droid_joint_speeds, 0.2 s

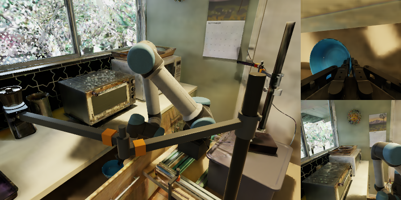R joints -143 -47 144 -207 -82 34, 230 387 -101, 18 31 -93, 11 -95 -29, 4. Camera -422 823 642, 63 -65 -42, -72 -69 0

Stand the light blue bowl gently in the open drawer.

[-0.01, 0.24, -0.05, -0.19, 0.00, -0.01, 1.00]
